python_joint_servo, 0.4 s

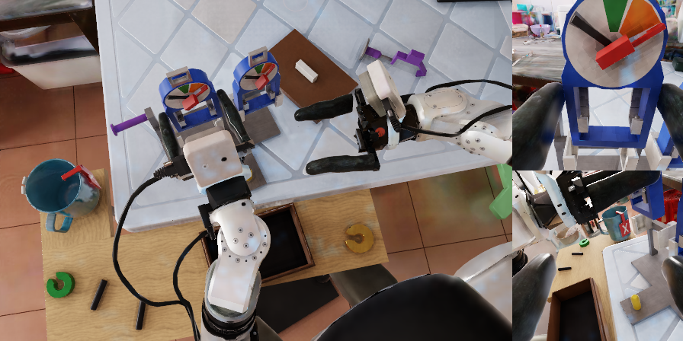R joints -6 -78 12 -22 85 2 41, 240 -101 201, 41 91 -10, 84 -42 -33, 74. L joints -36 3 -23 -39 -19 59 36, 344 3 230, 98 -21 -1, -21 -98 3, 64. Camera 141 43 680, 21 -13 -97, -54 -84 0
right.servo_j([-0.105, -1.368, 0.207, -0.388, 1.488, 0.032, 0.721])
right.gripper.move(0.074)
left.servo_j([-0.637, 0.056, -0.394, -0.685, -0.339, 1.028, 0.631])
left.gripper.move(0.064)

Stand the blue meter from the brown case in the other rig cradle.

right.servo_j([-0.094, -1.373, 0.201, -0.386, 1.496, 0.028, 0.718])
right.gripper.move(0.075)
left.servo_j([-0.676, 0.041, -0.446, -0.581, -0.275, 1.002, 0.684])
left.gripper.move(0.024)
